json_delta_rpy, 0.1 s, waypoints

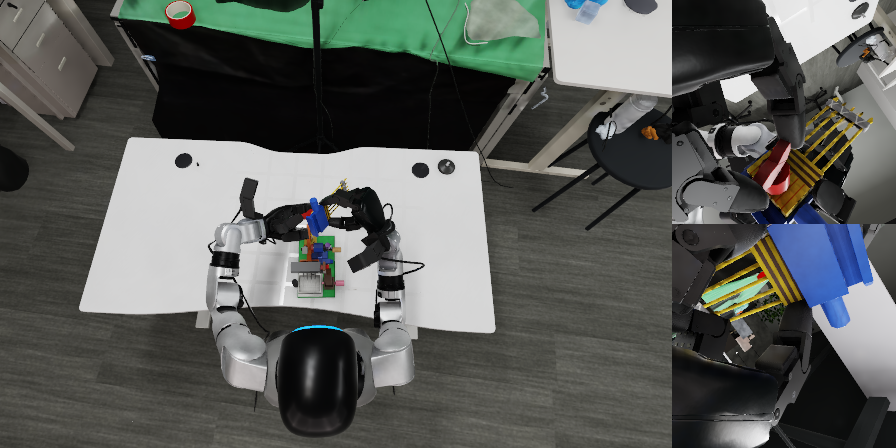R 325 -16 311, 24 91 -34, 39 23 89, 48, tips 2 56 135, -1 114 130, -42 45 65. L 324 32 299, -27 -75 60, -61 62 49, 36, tips 13 -62 127, 11 -107 133, -36 -43 61. Camera -3 -33 1091, 36 0 -93, -2 -100 0

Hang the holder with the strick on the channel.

{"right": {"position": {"x": -1.8, "y": 2.9, "z": 1.1}, "rotation": {"roll": -0.2, "pitch": -0.3, "yaw": 0.7}, "grip": 0.00, "middle": {"middle_x": 0.0, "middle_y": 0.0, "middle_z": -0.1}}, "left": {"position": {"x": 0.1, "y": -0.2, "z": 0.4}, "rotation": {"roll": -1.1, "pitch": -2.1, "yaw": 0.9}, "grip": 0.00, "thumb": {"thumb_x": 0.0, "thumb_y": -0.1, "thumb_z": 0.0}, "index": {"index_x": -0.1, "index_y": -0.3, "index_z": 0.1}, "middle": {"middle_x": 0.0, "middle_y": 0.0, "middle_z": -0.1}}}
